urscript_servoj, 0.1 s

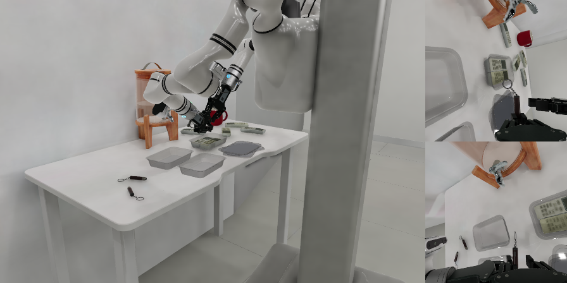R joints 30 97 -119 -109 53 69 71, 309 -22 154, 22 53 -82, -18 -80 -57, 31. L joints -23 -107 102 68 -89 -73 7, 290 14 122, -3 -82 -57, -14 -56 82, 11. Camera -394 1014 425, 53 -80 -28, -83 -56 0
servoj([0.5172, 1.6966, -2.0696, -1.9074, 0.9278, 1.2113, 1.2388]) # right
rq_move(126) # right
servoj([-0.4042, -1.8660, 1.7858, 1.1827, -1.5531, -1.2806, 0.1161]) # left
rq_move(209) # left

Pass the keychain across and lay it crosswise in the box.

servoj([0.4995, 1.7012, -2.0665, -1.9194, 0.9227, 1.2083, 1.2445]) # right
rq_move(133) # right
servoj([-0.4049, -1.8660, 1.7854, 1.1806, -1.5534, -1.2812, 0.1168]) # left
rq_move(255) # left
